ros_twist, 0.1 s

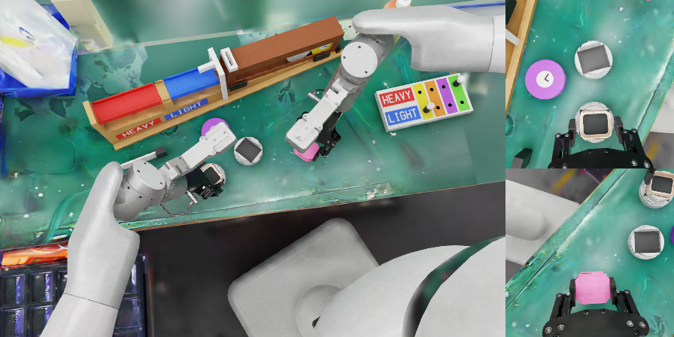R 343 -102 75, -17 44 -88, 93 36 -1, 43. L 405 99 46, 6 -46 -88, -99 -14 0, 53. Camera 192 124 948, 19 -12 -97, -53 -85 0

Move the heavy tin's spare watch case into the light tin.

right_twist: {linear: {x: 0.000, y: 0.000, z: 0.000}, angular: {x: 0.00, y: 0.00, z: 0.00}}
right_gripper: {position: 0.035}
left_twist: {linear: {x: -0.001, y: 0.002, z: -0.028}, angular: {x: 0.00, y: 0.00, z: 0.00}}
left_gripper: {position: 0.053}
